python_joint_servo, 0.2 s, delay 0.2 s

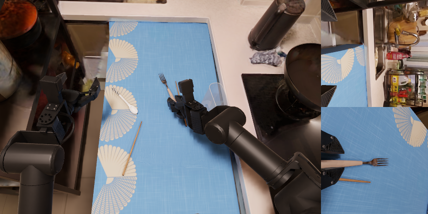R joints -37 -37 54 -87 -64 34 -23, 589 -137 28, 67 25 -70, 35 -94 1, 26. L joints -2 9 0 -118 9 42 -6, 591 214 204, 95 -17 -27, -17 -99 3, 108. Camera 148 -1 843, 44 -8 -89, -3 -100 7
right.servo_j([-0.652, -0.644, 0.948, -1.522, -1.112, 0.587, -0.394])
right.gripper.move(0.026)
left.servo_j([-0.042, 0.155, -0.002, -2.066, 0.162, 0.733, -0.108])
left.gripper.move(0.108)

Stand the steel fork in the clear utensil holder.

right.servo_j([-0.647, -0.632, 0.956, -1.497, -1.097, 0.567, -0.380])
right.gripper.move(0.025)
